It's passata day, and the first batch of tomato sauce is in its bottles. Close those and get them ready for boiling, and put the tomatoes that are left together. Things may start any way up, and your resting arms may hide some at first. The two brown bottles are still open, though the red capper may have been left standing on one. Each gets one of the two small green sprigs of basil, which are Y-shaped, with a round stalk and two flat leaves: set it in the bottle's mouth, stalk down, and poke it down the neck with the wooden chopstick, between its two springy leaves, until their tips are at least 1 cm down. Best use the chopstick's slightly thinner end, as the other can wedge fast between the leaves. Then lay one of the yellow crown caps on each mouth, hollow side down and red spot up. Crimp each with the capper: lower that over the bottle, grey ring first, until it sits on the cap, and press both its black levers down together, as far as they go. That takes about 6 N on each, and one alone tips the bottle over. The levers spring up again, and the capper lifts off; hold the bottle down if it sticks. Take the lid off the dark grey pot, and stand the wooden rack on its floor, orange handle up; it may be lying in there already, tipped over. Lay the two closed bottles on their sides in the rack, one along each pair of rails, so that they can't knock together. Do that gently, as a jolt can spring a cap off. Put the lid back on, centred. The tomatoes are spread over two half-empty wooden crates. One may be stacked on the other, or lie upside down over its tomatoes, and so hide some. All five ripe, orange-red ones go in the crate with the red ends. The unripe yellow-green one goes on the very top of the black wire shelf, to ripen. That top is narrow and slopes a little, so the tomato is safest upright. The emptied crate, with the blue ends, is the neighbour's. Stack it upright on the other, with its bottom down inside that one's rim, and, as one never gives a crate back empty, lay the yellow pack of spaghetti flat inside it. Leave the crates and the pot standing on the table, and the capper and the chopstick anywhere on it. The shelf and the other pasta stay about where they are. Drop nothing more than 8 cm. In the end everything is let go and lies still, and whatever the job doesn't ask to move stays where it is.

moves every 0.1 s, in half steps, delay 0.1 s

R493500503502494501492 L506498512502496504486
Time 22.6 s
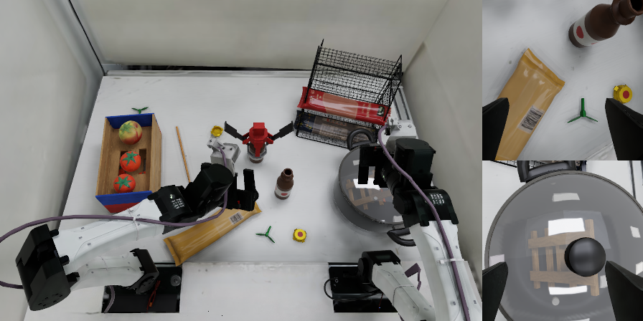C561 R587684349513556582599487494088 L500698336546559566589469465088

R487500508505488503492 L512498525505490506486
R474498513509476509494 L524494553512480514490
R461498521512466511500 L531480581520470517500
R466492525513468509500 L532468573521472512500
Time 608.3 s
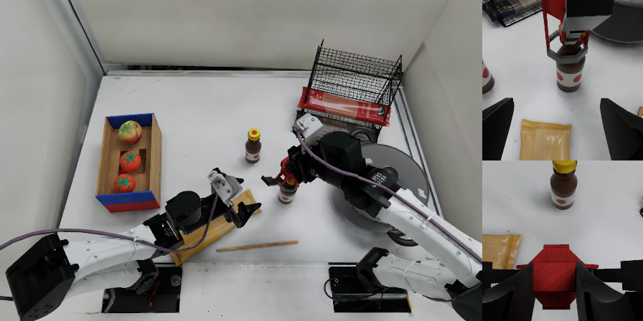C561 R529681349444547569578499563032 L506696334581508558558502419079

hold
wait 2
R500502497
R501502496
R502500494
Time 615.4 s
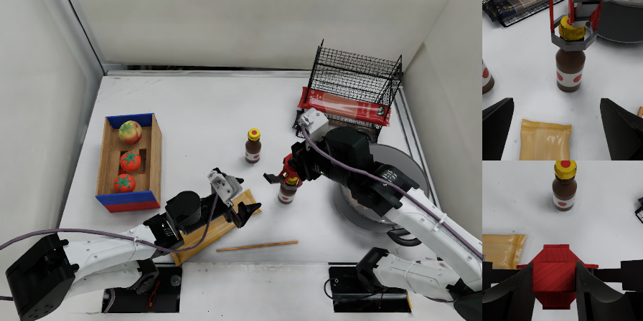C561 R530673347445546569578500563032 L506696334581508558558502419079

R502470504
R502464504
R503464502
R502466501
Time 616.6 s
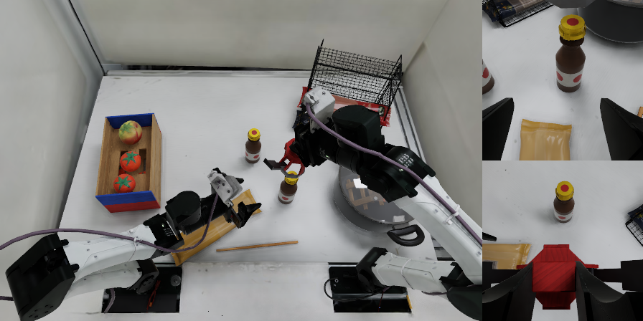C561 R529658348444545569578500563032 L506696334581508558558502419079

R503504500
hold
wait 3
R505500521500502500490
R508500537500506500490
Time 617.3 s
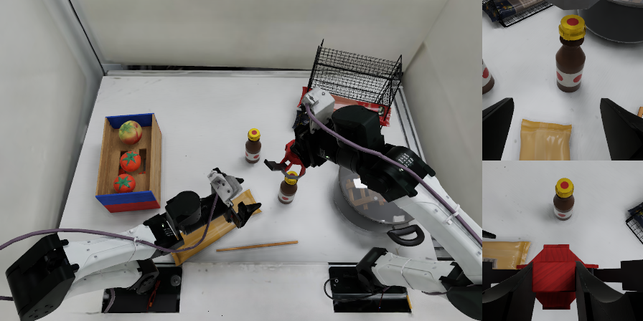C561 R530658348445546569578500563032 L506696334581508558558502419079

R510500566500512500490
R507498581502514501490
R503492583503512502490
R498492587507512505490
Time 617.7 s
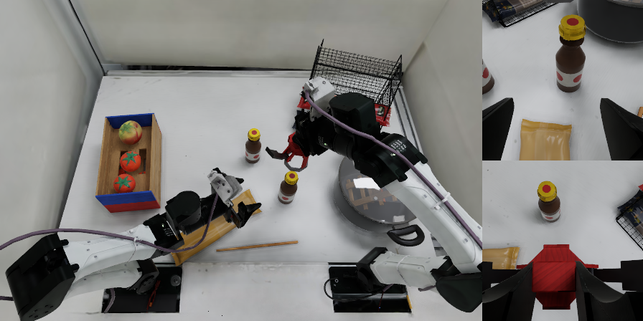C561 R532660358451550572583501556032 L506696334581508558558502419079

R493490590508510506490
R492490587510510507490
R484502589510508507490
R479510586510508507490
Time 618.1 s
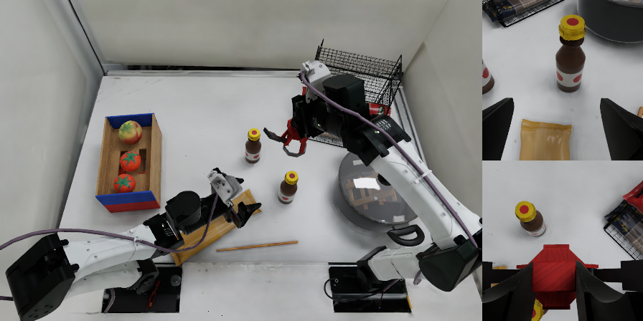C561 R532663371457551574587501550032 L506696334581508558558502419079

R476514583510506507490
R474518587511506505490
R473518588513506506490
R473516588513506506490
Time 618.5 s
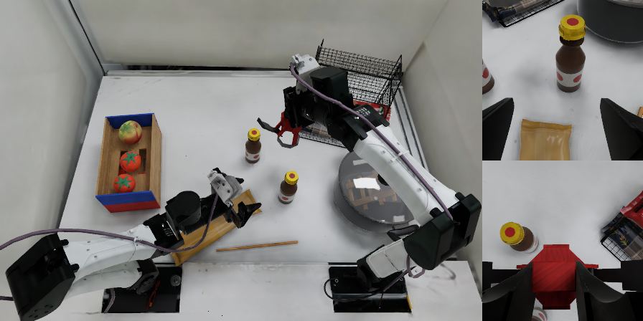C561 R529669382459552575588501547032 L506696334581508558558502419079

R473516588513506509490
R474516589513508509490
R475514588513508509490
R474516589511508508490
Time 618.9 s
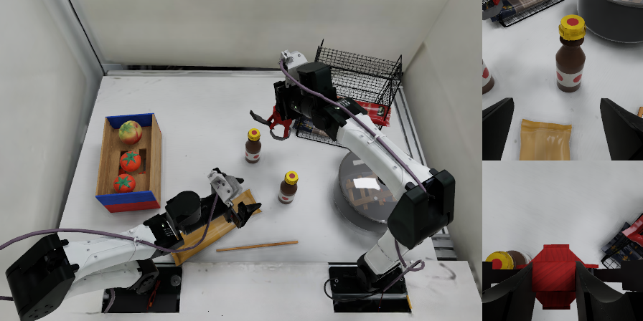C561 R525677394460552576589501546032 L506696334581508558558502419079

R474516589511510508490
R477516589511510508490
R479520590511512508490
R481520589513512506490
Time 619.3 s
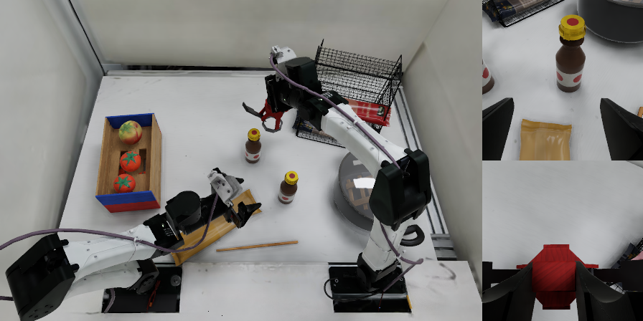C561 R520684406461551577590502544032 L506696334581508558558502419079

R481520589511512505490
R483516583511512505490
R486510573510510507490
R491506562510510507490
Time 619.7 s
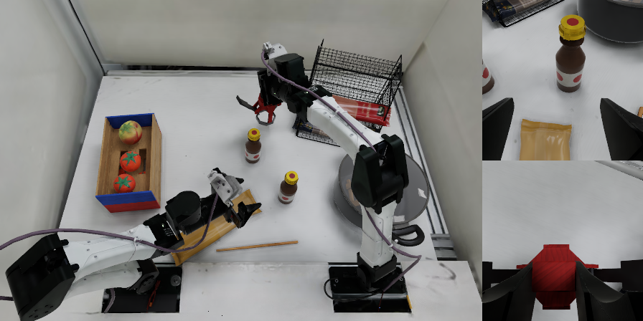C561 R516691418463550578591502541032 L506696334581508558558502419079

R495500553508510506490
R497496547509510504490
R498492535509508504490
R501494527508506503490
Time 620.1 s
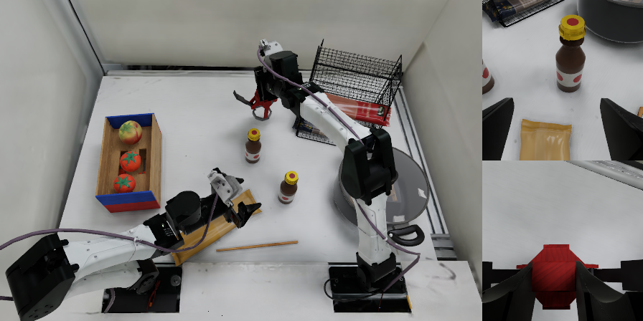C561 R514694424465549580592502539032 L506696334581508558558502419079

R502494526507506505490
R501492530507506505490
R501492530507508505490
R499496529507508505490
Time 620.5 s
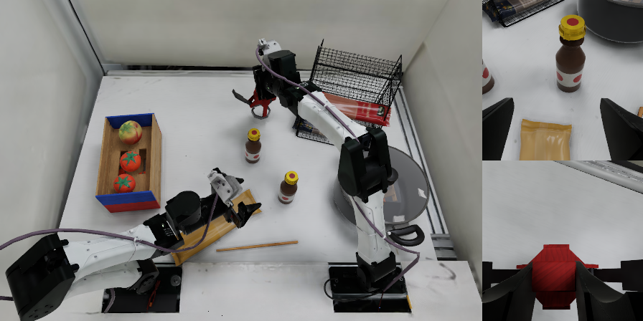C561 R513695427465548580592502539032 L506696334581508558558502419079

R501496523505506503490
R502496518506506502490
R504492515506506502490
R506488512506506502490
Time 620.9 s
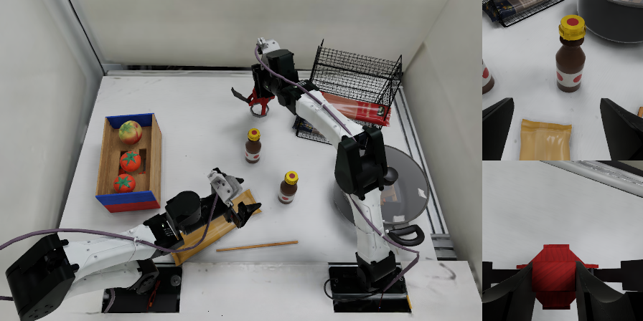C561 R513697429465548581592502538032 L506696334581508558558502419079

R505486511506506502490
R505488511506504502490
R505486511505504503490
R505488511505504503490
R505488511505504503490
R505488511505504503490
R505488511505504503490
R503488510505504503490
R503488510505504503490
R503488510505504503490
R503488510505504503490
R503488510505504503490
R503488510506504502490
R503490510506504502490
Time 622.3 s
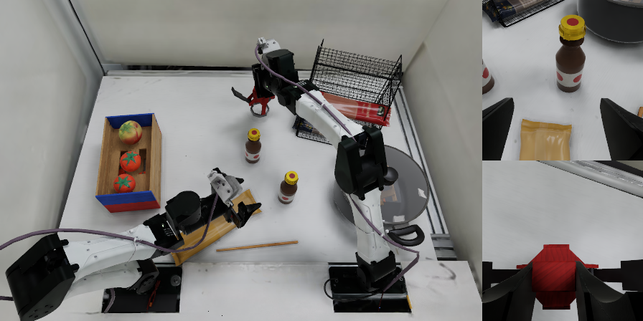C561 R513696429466548581593503537032 L506696334581508558558502419079

R503490507
R504494505
R502496504
R502496504
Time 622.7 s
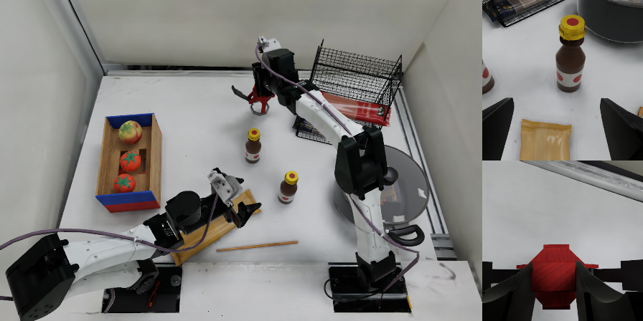C561 R513696430466546582593503537032 L506696334581508558558502419079

R503498502
R503498502
R503496502
R503498502
R502504501
R502510501
R502516501
R502524501
R504530498
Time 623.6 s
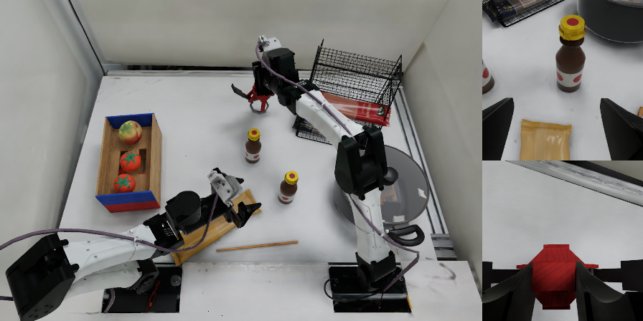C561 R513694431466544583593503537032 L506696334581508558558502419079

R503540495
R502548494495500497490
R502548494495500497490
R500548493495500497490
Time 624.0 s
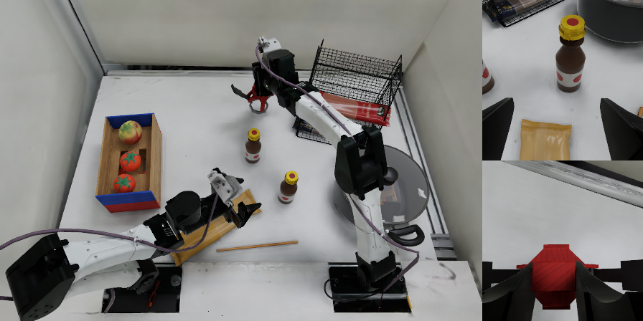C561 R512696431466543583593503537032 L506696334581508558558502419079

R499548492495500497490
R499546492495500497490
R499546492
R499546492
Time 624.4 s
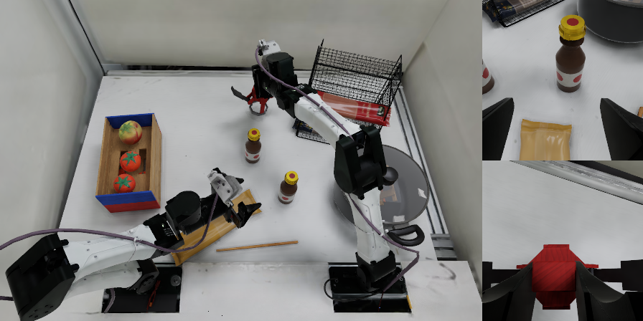C561 R512699431466544583593503536032 L506696334581508558558502419079

R500542490
R500544490
R500546490
R500542490
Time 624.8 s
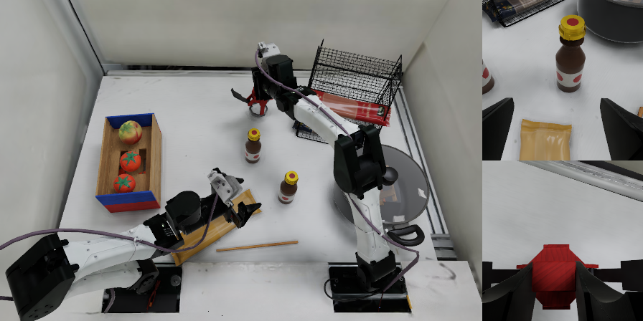C561 R512701431466544583593503536032 L506696334581508558558502419079

R500544490
R500542490
R500538490
R500536490
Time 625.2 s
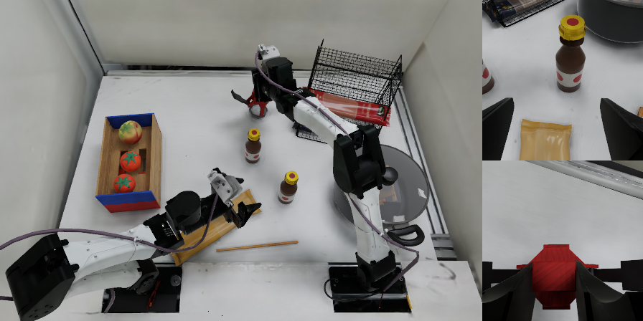C561 R512703431466544583593503536032 L506696334581508558558502419079

R500532490
R500532490
R500532490495500497490
R500532490495500497490
R501532488495500497490
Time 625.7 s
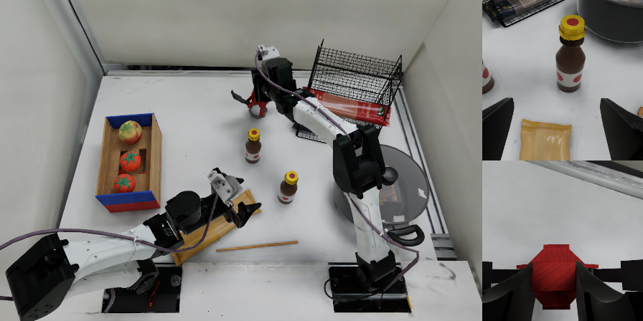C561 R512703431466543583593503536032 L506696334581508558558502419079

R501530488495500497490
R501530488495500497490
R501530488495500497490
R501530488495500497490
R499530487495500497490
R499530487495500497490
R501530488495500497490
R499530487495500497490
R499530487495500497490
R499530487495500497490
R499530487494500498490
R499530487494500498490
R501526488495498497490
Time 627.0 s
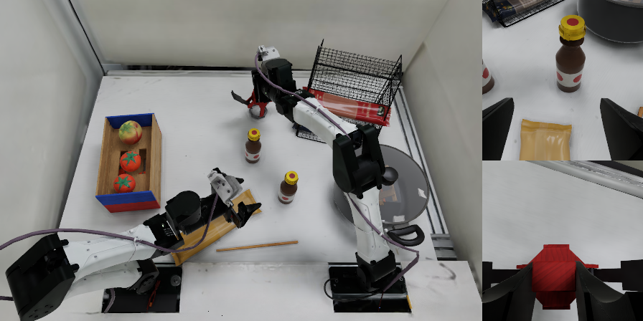C561 R512704431466544584593503536032 L506696334581508558558502419079

R498524489495498497490
R498524489495498497490
R498522489495498497490
R498524489495498497490
R498524489495498497490
R498524489495498497490
R498524489495498497490
R498524489495498497529
R500522490495498497529
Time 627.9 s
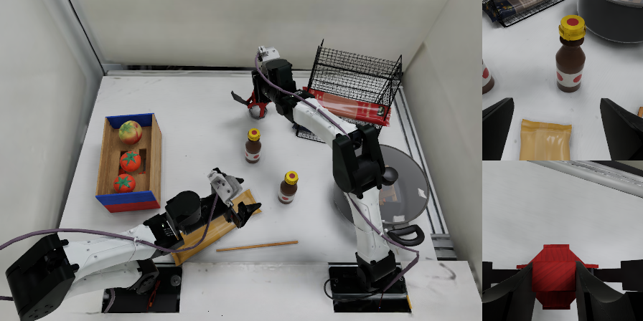C561 R512704432466543584593503536032 L506696334581508558558502419079

R502522490493500495527
R503516492495500497500
R502510494
R502510494
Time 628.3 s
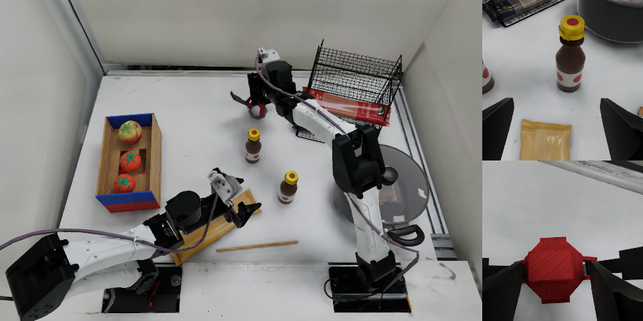C561 R513705431467544583593503536060 L506696334581508558558502419079

R502510494
R502502494
R503494495
R505474493
R505452493
R505432493
R503412495
R505418493
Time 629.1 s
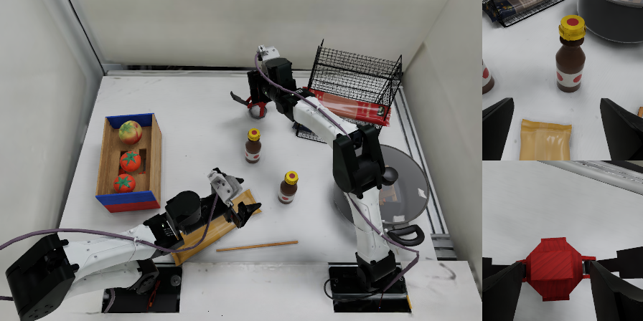C561 R513702431467545583593503536060 L506696334581508558558502419079

R505434489
R506452487
R506464487
R506466487
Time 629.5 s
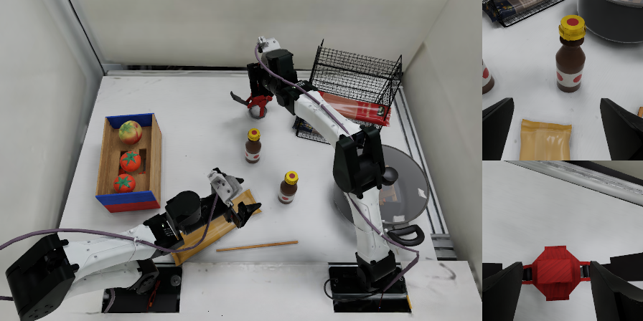C561 R512697432467545583593503536060 L506696334581508558558502419079

R505466489
R504464491
R505462493
R503464492
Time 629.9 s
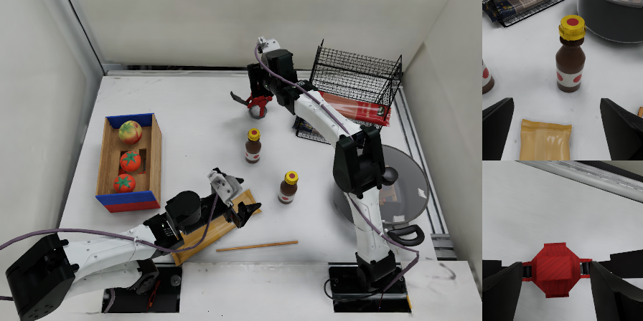C561 R513697431467546582593502536060 L506696334581508558558502419079

R502462494
R502466494
R503466495
R503464495
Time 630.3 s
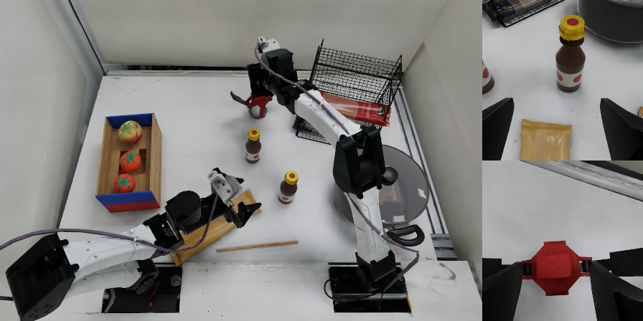C561 R513697431467547582593502536060 L506696334581508558558502419079

R503464495
R503464495
R503464495
R503464495
R502464497
R501464498
R501470498
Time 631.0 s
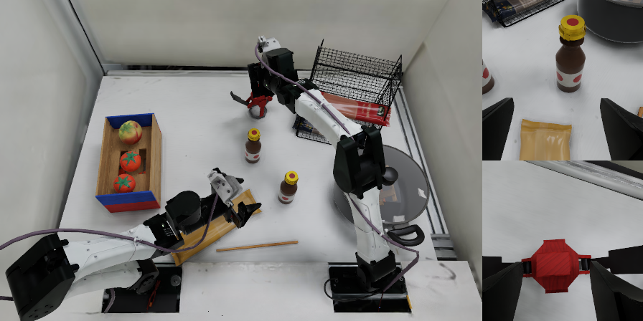C561 R513696430468547582593502536060 L506696334581508558558502419079

R501482498
R501492498
R501496498
R500496500
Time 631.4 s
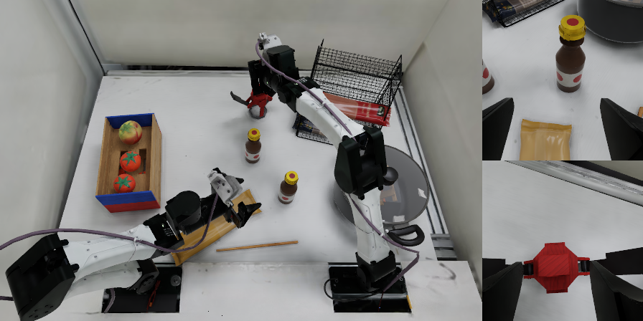C561 R513693430467546583593502536060 L506696334581508558558502419079

R500496500
R500496500
R500494500
R503486492 L491494506499498502461
R505476486 L483488510497498505461
R509454472 L467474519492496511472
R516436460 L453460526489494516500
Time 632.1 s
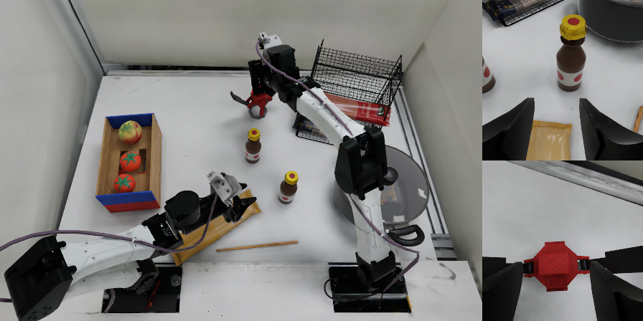C561 R513691430467546583593502536060 L505695335581508559559502419041

R528440446496504499518 L442458528484494523500
R537456436491508499518 L436472521477496530500
R533492445487508498513 L450502509475500532500
R545524443482514497500 L451514504473502532500
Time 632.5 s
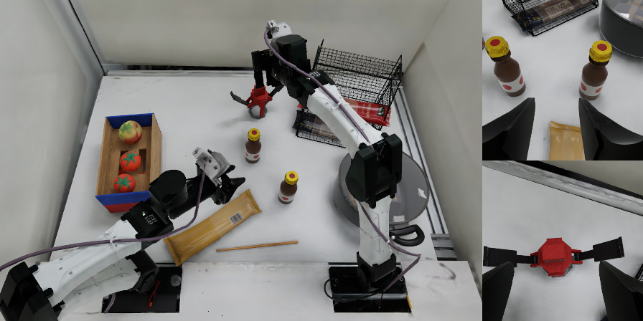C561 R517676423468542585594503534077 L496681342576511565565502424041

R556544441480520498500 L450516502472504534500
R569552433477526498500 L443498509473502532500
R571538430477530501500 L440482512474500530500
R573522431482532502500 L441486508474502530500
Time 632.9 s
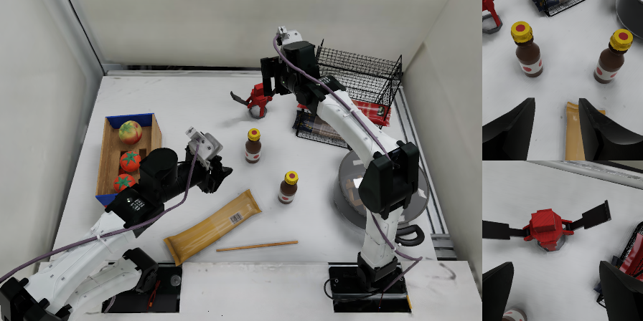C561 R524677414475548584596504527077 L488676346571525566567503426041

R577522432483534503500 L439492506471502531500
R560532452484526501500 L456508496474504526500
R563540451482528502500 L459506496474504523500
R567544449480530501500 L457502495474504523500
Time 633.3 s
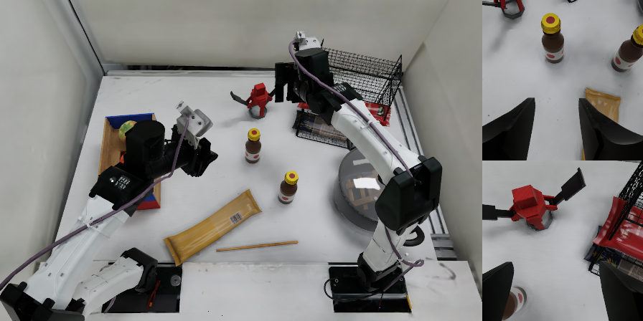C561 R533673405484550585599507515077 L480669350565538566570504429041

R577550435476532500500 L448486505474502523500
R563542449480526498500 L458490500480502518500
R564534447481528499500 L471502489481506516500
R566538444481530499500 L478514482481508513500
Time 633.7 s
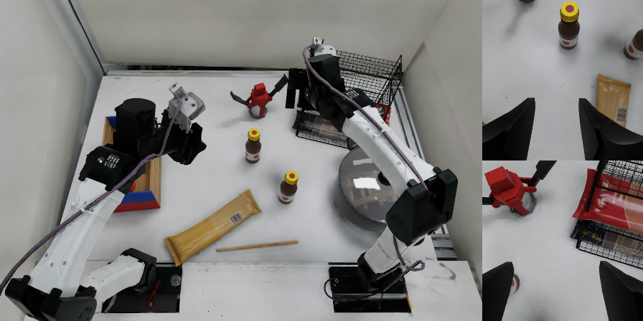C561 R540674399492554584600509504077 L474663354559546566572506431041

R577550432477532498500 L478506490482506512500
R564548447480526498500 L481506492486504510500
R565542445480528498500 L491510489488504506500
R565544443477528498500 L496514485490506503500
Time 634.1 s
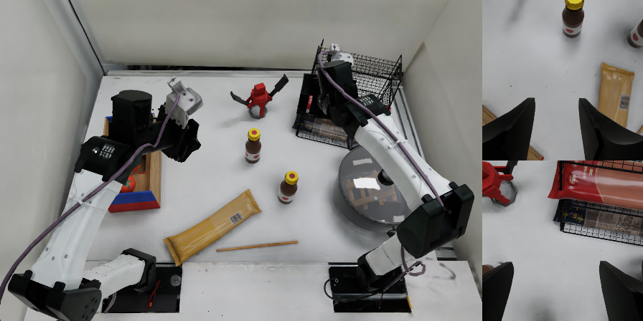C561 R549672391501558582599511491077 L471662354557553563572506430041

R575550431474532499500 L499514487492506501500
R563548444478526497500 L500510490494506501500
R564544440478528497500 L500510490494504501500
R565544438477528498500 L499508492494504501500
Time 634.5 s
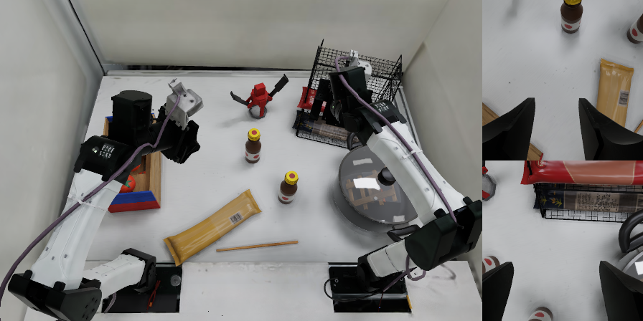C561 R558672384509561578597512479077 L470663353557554562571506430041

R575548428472532498500 L500510493494504501500
R563548441475526497500 L500508493494504501500
R562546439476528496500 L500508493494504501500
R563548434473528496500 L500508493494504501500
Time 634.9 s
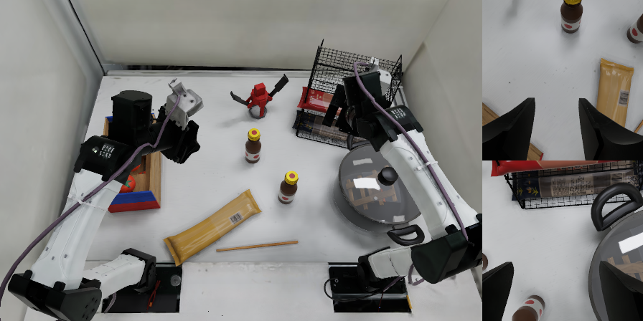C561 R566671376517565574594513467077 L470663353557555562571506430041

R574550425471532497500 L500508493494504501500
R561544440475526497500 L500508493494504501500
R561544438475526497500 L500506493494504501500
R563546434473526496500 L501504496
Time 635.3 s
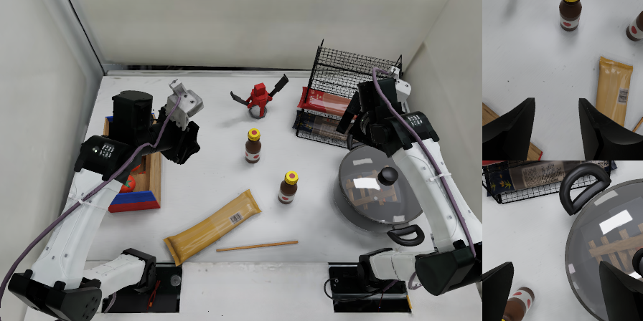C561 R575671369524568569589513456077 L470663353557556561570505429041

R573548424471532497500
R558544438473526496500
R556542437472526498500
R556546437472524498500
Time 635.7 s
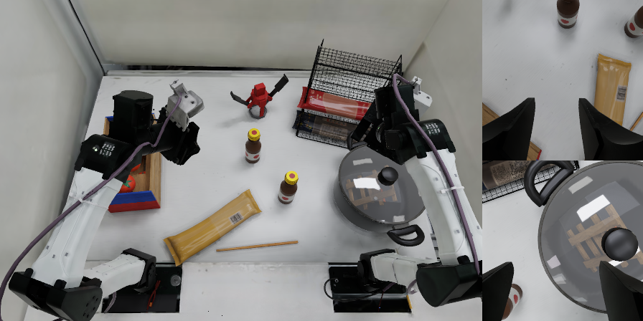C561 R584671361532572562583511445077 L470664352557557559570505429041

R563548434471526499500
R550546442473522501500
R537552455476516500500
R526562467474510502500
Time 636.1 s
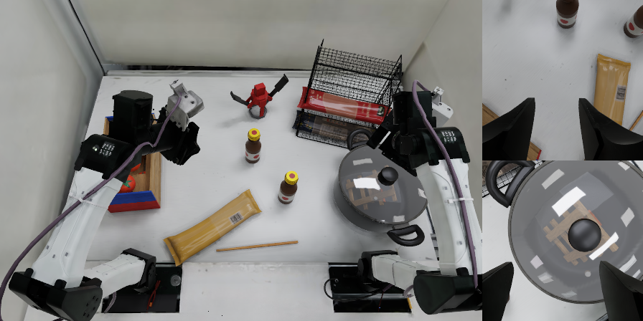C561 R593672354539574555576509435077 L470664352557557559570504428041

R524568473474508502500
R520562478479508502500
R514552483482504502500
R509550491483500503500
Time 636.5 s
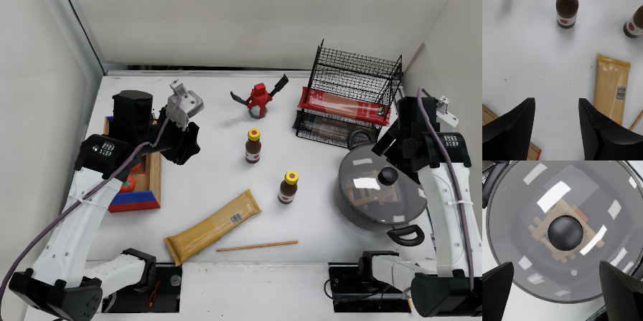C561 R597676350542576549571506430077 L470664352557557559570504428041

R506548499486498502500
R504552505486498502500
R503552507487498501500
R503546507487498501500
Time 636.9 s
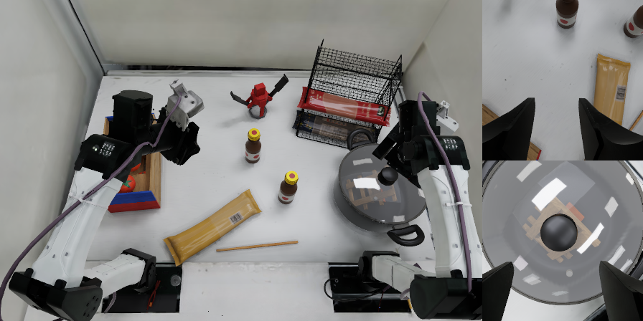C561 R598679350542577548571505429077 L470664352557557559570504428041

R504542505487498501500
R502536504487498501500
R503536502487498501500
R502536501487498501500
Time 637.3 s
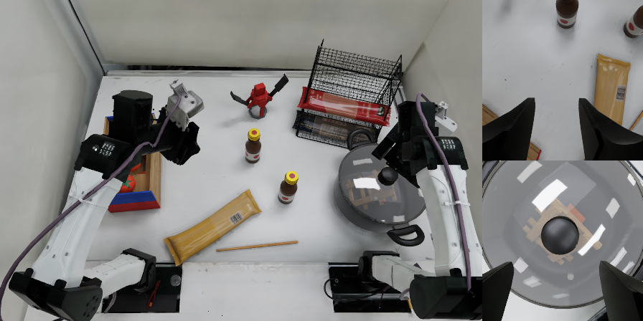C561 R598680350542577548571505429077 L470664352557557559570504428041

R502536501487498501500
R502536501487498501500
R500536500487498501500
R501536498487498501500
R501536498487498501500
R501536498487498501500
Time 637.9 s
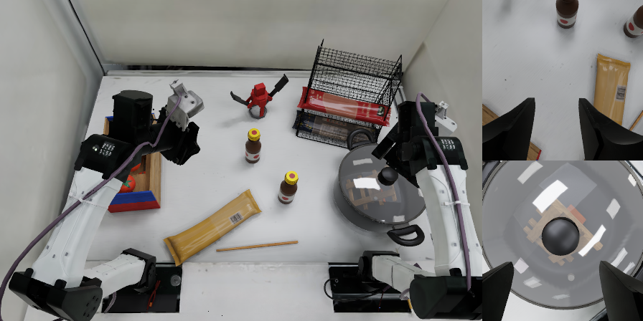C561 R598680350542577548571505429077 L470664352557557559570504428041

R502534501487498501500
R502536501487498501500
R500536500487498501500
R501536498486498502500
R501536498484498501500
R501534498486498502500
R501534498486496500500
R501534498486496500500
R500534500486498500500
R500534500487498501500
R500534500487498501500
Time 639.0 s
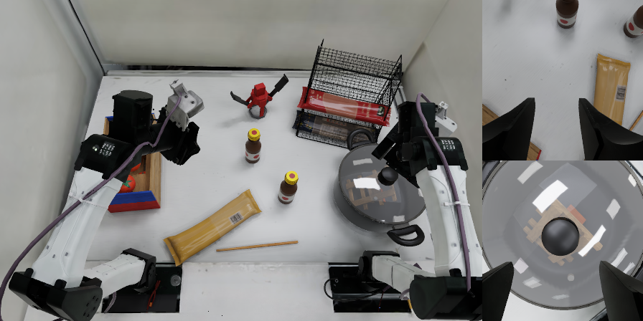C561 R598680350542577548571506430077 L470664352557557559570504428041

R501534498487498501500
R500534500487498501500
R500534500487498501500
R500534500487498501500
R505548503487498501500
R510562507487498501500
R513572509487498501500
R512566514492498501500
R510558517494496501500
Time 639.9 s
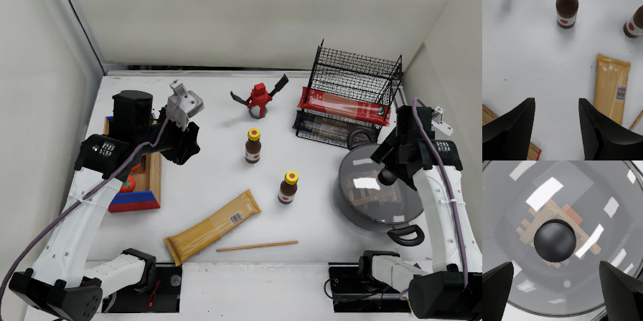C561 R599686350542578546571503429077 L470664352557557559570504428041

R509548516494496501500
R507542515494496501500
R505540513494498501500
R505542511493498503500
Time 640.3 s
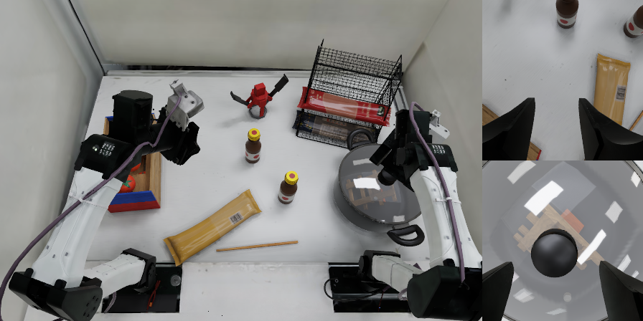C561 R601690352542578546571504430077 L470664352557557559570504428041

R504544508492498501500
R505544506492498501500
R504544505492498501500
R502540504490498500500
